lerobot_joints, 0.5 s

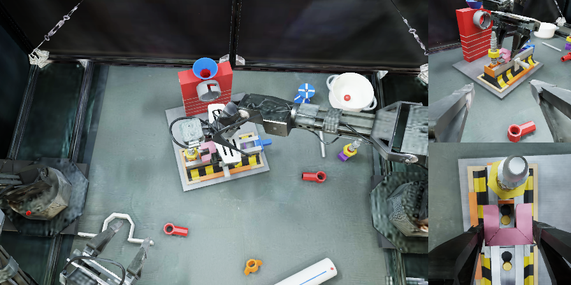R joints -19 25 -5 17 51 -44, 122 49 92, -11 37 -92, 96 28 0, 47. L joints -60 16 31 62 108 -145, -101 197 184, 88 -47 -8, -47 -88 4, 58. Camera -180 24 943, 36 2 -93, 5 -100 0
{"right_j1.pos": -19.2, "right_j2.pos": 25.0, "right_j3.pos": -4.5, "right_j4.pos": 17.5, "right_j5.pos": 50.8, "right_j6.pos": -43.7, "right_grip.pos": 78, "left_j1.pos": -60.2, "left_j2.pos": 15.7, "left_j3.pos": 30.6, "left_j4.pos": 61.9, "left_j5.pos": 107.8, "left_j6.pos": -145.5, "left_grip.pos": 97}

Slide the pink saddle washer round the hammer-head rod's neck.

{"right_j1.pos": -18.7, "right_j2.pos": 26.0, "right_j3.pos": -4.4, "right_j4.pos": 17.1, "right_j5.pos": 49.7, "right_j6.pos": -43.4, "right_grip.pos": 7, "left_j1.pos": -60.2, "left_j2.pos": 15.7, "left_j3.pos": 30.6, "left_j4.pos": 61.9, "left_j5.pos": 107.8, "left_j6.pos": -145.5, "left_grip.pos": 98}
